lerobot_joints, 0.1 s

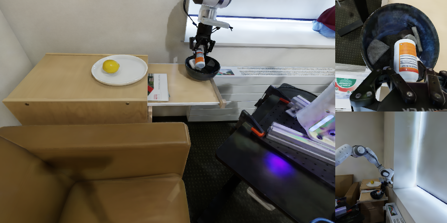R joints -7 47 -9 -95 26 118 -2, 572 -95 77, -25 35 -90, 55 82 16, 49. Camera 102 619 503, 48 -51 -71, -68 -73 6
{"j1.pos": -7.1, "j2.pos": 47.2, "j3.pos": -9.2, "j4.pos": -94.7, "j5.pos": 26.0, "j6.pos": 117.9, "j7.pos": -1.9, "grip.pos": 58}

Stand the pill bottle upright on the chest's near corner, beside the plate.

{"j1.pos": -7.0, "j2.pos": 46.2, "j3.pos": -9.3, "j4.pos": -95.8, "j5.pos": 26.0, "j6.pos": 118.1, "j7.pos": -1.7, "grip.pos": 11}
